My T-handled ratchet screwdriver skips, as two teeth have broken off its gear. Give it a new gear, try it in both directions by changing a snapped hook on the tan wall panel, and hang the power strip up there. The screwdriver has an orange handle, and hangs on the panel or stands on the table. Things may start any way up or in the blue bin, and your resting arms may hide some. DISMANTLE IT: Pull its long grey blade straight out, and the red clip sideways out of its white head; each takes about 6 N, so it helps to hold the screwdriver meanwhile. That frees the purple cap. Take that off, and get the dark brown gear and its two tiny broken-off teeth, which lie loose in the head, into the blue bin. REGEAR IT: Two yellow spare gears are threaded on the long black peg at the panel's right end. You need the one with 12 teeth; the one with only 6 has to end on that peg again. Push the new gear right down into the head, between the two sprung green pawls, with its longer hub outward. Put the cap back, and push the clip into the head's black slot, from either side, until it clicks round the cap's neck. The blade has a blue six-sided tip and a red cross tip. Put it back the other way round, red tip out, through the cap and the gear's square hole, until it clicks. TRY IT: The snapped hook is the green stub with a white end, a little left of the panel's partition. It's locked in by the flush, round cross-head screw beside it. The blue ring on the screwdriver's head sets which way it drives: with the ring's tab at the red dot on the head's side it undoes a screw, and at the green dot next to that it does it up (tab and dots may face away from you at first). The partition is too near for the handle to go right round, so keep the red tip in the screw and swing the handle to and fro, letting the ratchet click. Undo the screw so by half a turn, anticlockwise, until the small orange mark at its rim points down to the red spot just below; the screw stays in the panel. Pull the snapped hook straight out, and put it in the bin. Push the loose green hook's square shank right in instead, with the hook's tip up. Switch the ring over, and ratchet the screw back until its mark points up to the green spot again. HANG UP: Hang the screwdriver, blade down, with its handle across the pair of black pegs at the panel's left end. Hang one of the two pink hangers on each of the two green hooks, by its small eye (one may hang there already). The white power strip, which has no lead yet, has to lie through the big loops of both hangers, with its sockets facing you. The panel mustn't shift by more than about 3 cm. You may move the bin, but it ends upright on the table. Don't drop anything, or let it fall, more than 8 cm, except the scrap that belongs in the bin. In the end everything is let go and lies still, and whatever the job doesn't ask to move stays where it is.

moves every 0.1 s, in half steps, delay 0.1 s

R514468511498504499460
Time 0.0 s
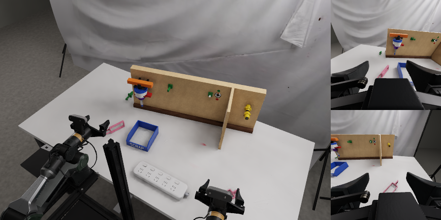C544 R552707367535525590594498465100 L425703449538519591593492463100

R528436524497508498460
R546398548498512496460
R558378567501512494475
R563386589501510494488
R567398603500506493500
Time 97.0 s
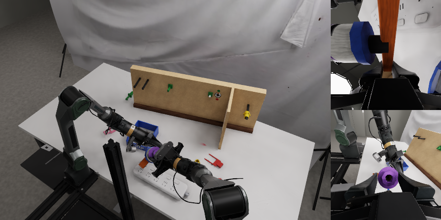C544 R490710406438543565565481574055 L494727425585549478467580549022

R500502500500498500460
R498500499500498500461
R497500498500498500466
R497500498502498501466
R498500499501498503466
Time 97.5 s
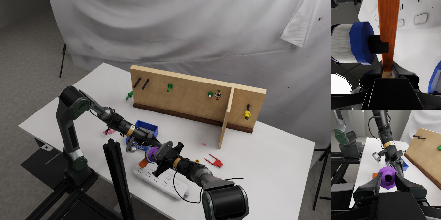C544 R491710406438543565564481574036 L494727425585549478467580549022

hold
hold
hold
hold
hold
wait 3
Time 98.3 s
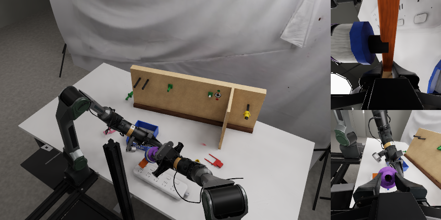C544 R491710406437543565564481574036 L494727425585549478466580549022

hold
R501494494
R504486489
R507480485
R508476484
R513472482
R517466480 L499504506
R512472484 L498508511
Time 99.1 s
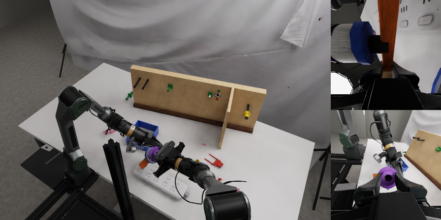C544 R492706403436542564564482575036 L494726424585548477468581548022

R510484492 L499504506
R509492501
R510494503
R509494505502506497490
R509494505502506497490
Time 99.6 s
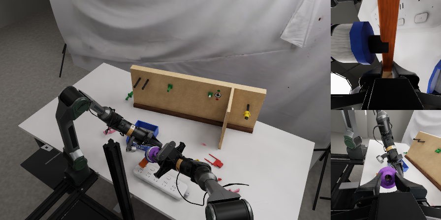C544 R492705401435542564563482576036 L494727426585549479466580549022

R509496505
R507498504
R503500502
hold
hold
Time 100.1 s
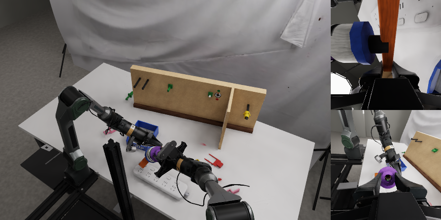C544 R493704402438543565565481574036 L494727426585549479466580549022

hold
hold
R522490511500510500490
R542482520502520501490
R584482543500542500490
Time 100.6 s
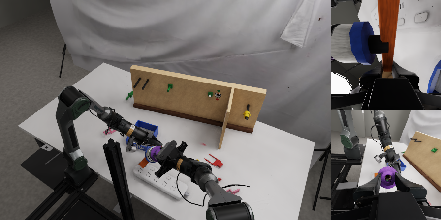C544 R495703402440543568567481572036 L494727426585549479466580549022

R616488563501560498490
R643496576497570498490
R657502580496574500490
R662512576491570499490
R663526570487566499490
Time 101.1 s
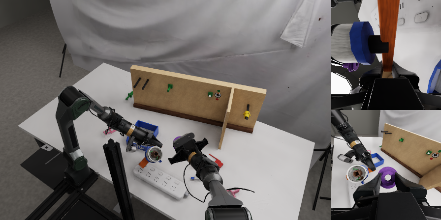C544 R522703416476545586591480535036 L494727426585549479466580549022

R663536556480564502490
R665544543479564504490
R665554524475562506490
R663560512473560507490
R659570495469560512490
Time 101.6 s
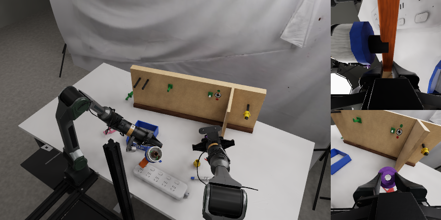C544 R555712423514558580599484494036 L494727425585549478466580549022

R655576483467560515490
R649586482466560526490
R642590485464560532490
R618592498467550536490
R598592508470544538490
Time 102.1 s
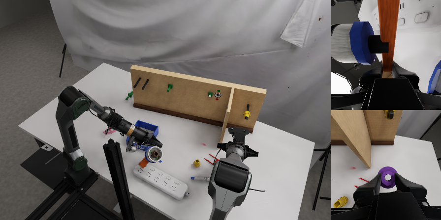C544 R582726421531577556591492460036 L494727425585549478466580549022

R560588508480526525490
R533584503489514514490
R513568501494506506490
R510550503
R509526505
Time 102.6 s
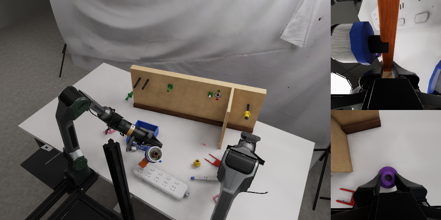C544 R591743421526588540584499446036 L494727425585549478466580549022

R510514503
R506508501
R507508500
R505508499
R505508499
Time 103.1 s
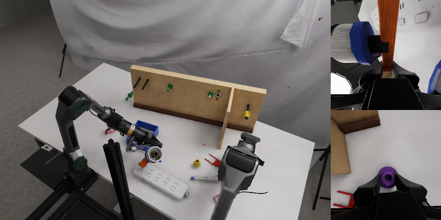C544 R592744422527587541584500446036 L494727425585549478466580549022

R505508499
R504506498
R501504498
R499506497
R499506497
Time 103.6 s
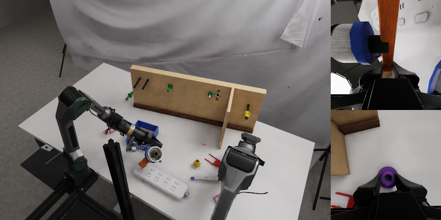C544 R592744422527587542584499446036 L494727425585549478466580549022

R499504497
R499504497
R499504497
R499504497
R499504497
R499504497
R499504497
R499504497499500502520
R499502497500500500520
R499502497500500500517
R500492504
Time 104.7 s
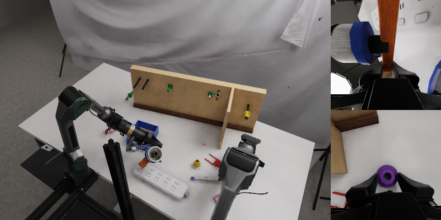C544 R592746421527588540584499446055 L494727425585549478466580549022

R501486510
R502488508
R502488508
R493466496 L515490502487488495490
R486446485 L529480506476474490490
R478430471 L542472511460460485490
R473432460 L546470516451452485490
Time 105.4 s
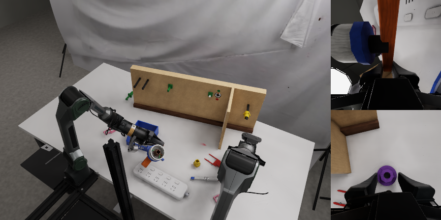C544 R592738420529586543584499446055 L498724426589542483466586538022

R449450465491486504500 L540474522446448484490
R426468472486472503500 L534476525445446486490
R399494482482452503485 L524482531445444486490
R383510488480440502485 L519488535445444486490
R378518490482434503493 L510494538446444484490
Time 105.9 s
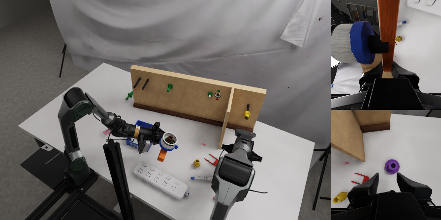C544 R578731416519588543594496465041 L506718432595530505470595494022

R377518491484432504500 L504498540448444485490
R377514487488430504500 L491504542448444485490
R377512484491430504500 L486508543450442486490
R378508483495430504500 L474514543451442485490
R379506481497430505500 L468518542453442486490
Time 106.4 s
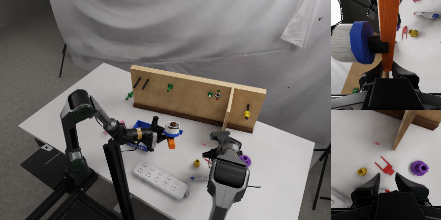C544 R555733415497591541599497513041 L506718440590527533491588453022

R391502479497436505500 L456524542455440485490
R402500476499444506500 L450528540457438486490
R437500481500464504500 L438534537459438487490
R464502486498482503500 L430536535462436486490
R481502489498492503500 L420538529463436487490
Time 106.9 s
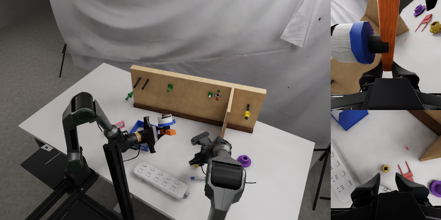C544 R539733413483591538589498545041 L496723449573533560524570433022

R489502491 L411540524466434487490
R489502491 L410538518471440490490
R489502491 L413536513477444491490
R491502492 L442524507486464496490
R494500494 L468512502494482499490
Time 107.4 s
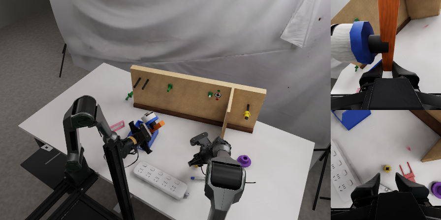C544 R538733412481591538589499546041 L480729453547541578557553438022

L487506499
L494504499
L494502499
L494502499
L497502498
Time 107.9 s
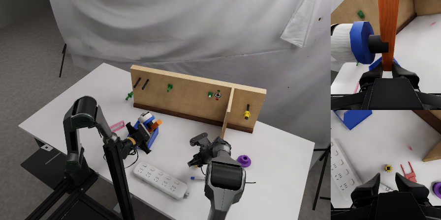C544 R538733412481591537589500546041 L479730453545542579559552439022

hold
hold
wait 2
L510502499495496490490
L521504496487490478490
L532504493479482464490
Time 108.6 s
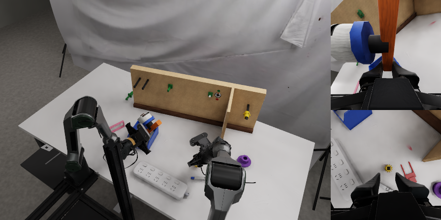C544 R538733412481591537589500546041 L479730453545542579561550438022

L542502492474478454490
L544502493472476450490
L546504493472476450490
L544504493470476452490
L542506497470476452490
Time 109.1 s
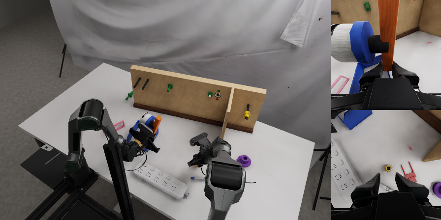C544 R538733412481591537589500546041 L487731452546540579581517444022

L538506499469478451490
L535510500469478451490
L531510502469478451490
L531510507469478451490
L527506509468478453490
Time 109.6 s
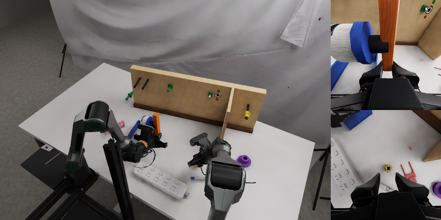C544 R538733412481591537589500546041 L492733452546540580589479459022

L525502513468478453490
L520496517469478454490
L517490517469480454490
L514484520470480452490
L513476522470480452490
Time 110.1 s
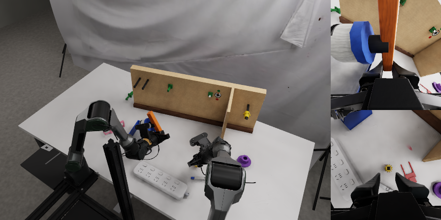C544 R538733412481591537589500546041 L494733455545541580583448480022

L510468522472480450490
L509466524472480450490
L503466525472482450490
L501468526470482452490
L495468527470482452490
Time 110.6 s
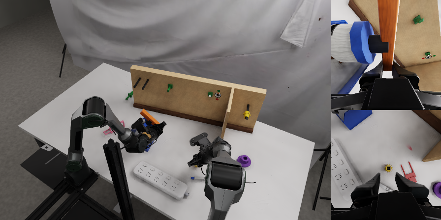C544 R538733412481591537589500546041 L493727461545540580558419508022

L491472527470482452490
L490476524473484456490
L489482522474486461490
L496490511483492478490
L501496503490498489490
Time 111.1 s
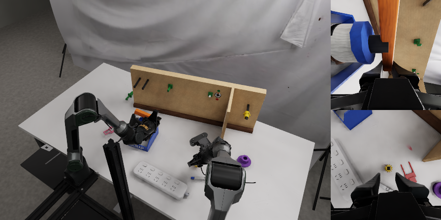C544 R538733412481591537589500546041 L490723466545539580530409528022

L504498498495502497490
L504498498
L504498498
L504500498
L504500498
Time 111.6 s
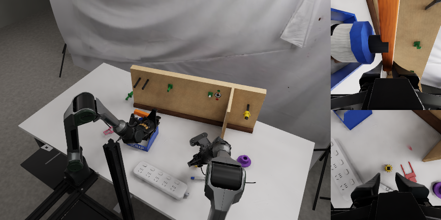C544 R538733412481591537589500546041 L490723466545540580529409530022

hold
hold
hold
hold
R498520515499504502500
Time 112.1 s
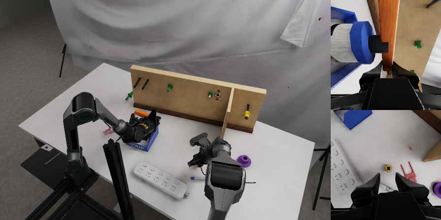C544 R538733412481591537589500546041 L491723466546541579529409530022

R494538529499508502500
R492556537500508500500
R493562543503506499500
R500540535
R503520525
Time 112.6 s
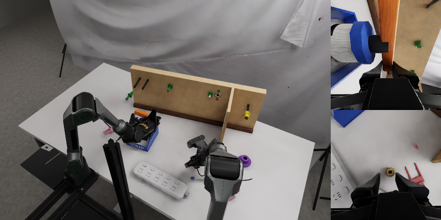C544 R535743415480591535590503544041 L491723466546541579529409530022

R506504517
R505500515
R506500513
R506500513
R505500510
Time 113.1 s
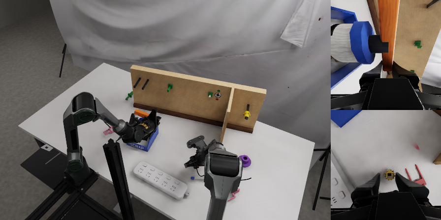C544 R536743417481591537590502543041 L491723466546541579529409530022

R503500507
hold
hold
hold
hold
R500500500500500500460
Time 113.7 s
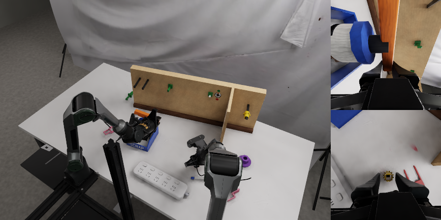C544 R536743418481591537590501543041 L491723466546541579529409530022

R500500500500500500460
R500500500500500500476
R500502500500500500480
R500502500500500500480
R500500500500500500480
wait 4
L501464503504504505490
L502430504508506510490
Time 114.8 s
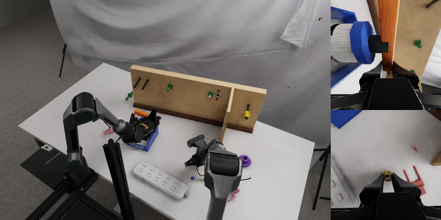C544 R536743418481591538590501543022 L491722466547541579530409529022

L511426509523516523490
L515444514534524537490
L520466514542530546490
L523476512546534551490
L526478511549534550490
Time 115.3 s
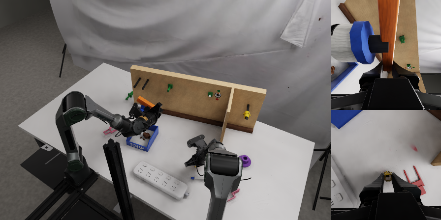C544 R536743418481591538590501543022 L494709469551534579553415502022

L527482509549534550490
L527486509551532551490
L528488508551530551490
L528488508554530551490
L528486508555528549490
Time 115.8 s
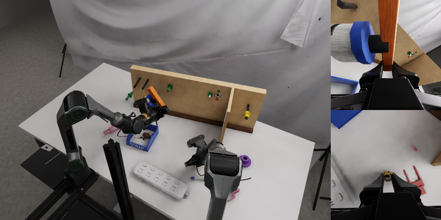C544 R536743418481591538590501543022 L499705470559527576574446461022

L526486507556528547490
L527486505557528546490
R501474498 L527488505557526546490
R501448498 L527488502557526546490
R507424488503504499490 L528490500558526544490
